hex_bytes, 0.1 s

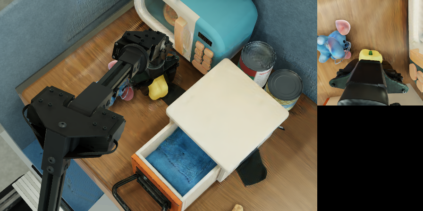R -5 823 427, 0 100 -1, 84 0 54, 40. Camera 847, 0 91 42, 100 0 0

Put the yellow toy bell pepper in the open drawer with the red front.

7FB80376B7F88088C25A3
